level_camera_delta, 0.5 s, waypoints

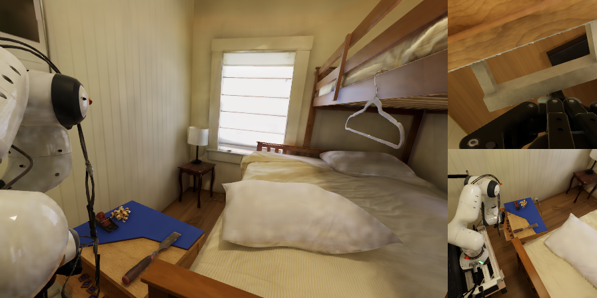R -513 671 412, -3 100 -8, 69 -3 -72, 0. Camera 538, 2 24 97, 100 -7 0

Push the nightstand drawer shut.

R532502566512501494500
